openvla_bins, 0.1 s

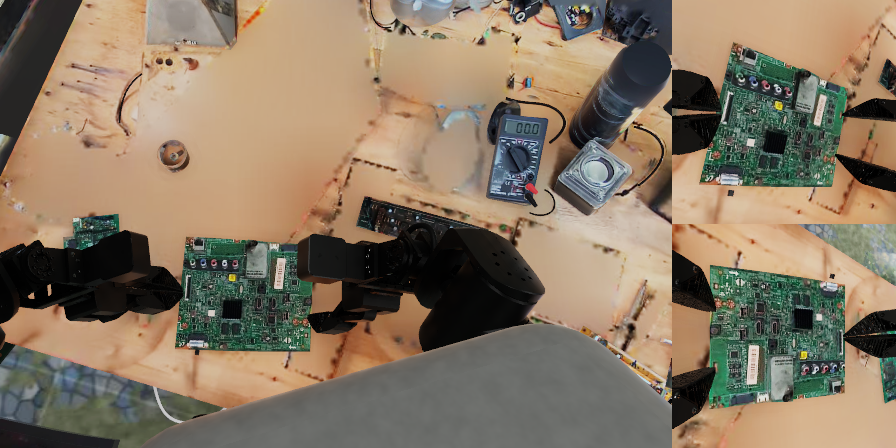R -31 97 966, -54 21 82, 2 -96 27, 56. L -218 93 955, 51 16 85, 17 95 -27, 0. Camera 964, 0 -27 -96

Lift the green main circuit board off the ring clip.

128 127 124 128 128 128 154 129 127 124 128 128 128 0
